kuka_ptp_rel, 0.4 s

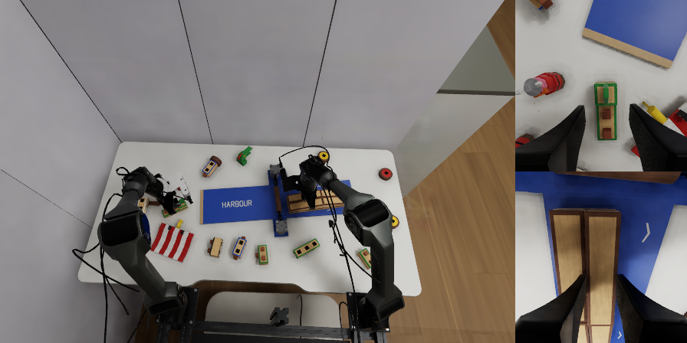R joints 27 125 -92 -7 60 -69, 388 -128 60, 3 -6 -100, 99 15 2, 31. L joints 19 110 -66 -18 50 91, 350 358 84, 12 -23 -97, -88 -47 0, 45. Camera -82 42 1089, 48 1 -88, 2 -100 0

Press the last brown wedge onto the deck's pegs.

R: PTP_REL {A1 -0.03, A2 0.04, A3 -0.27, A4 0.03, A5 0.28, A6 0.23}
R: GRIP(45.9)
L: GRIP(46.5)
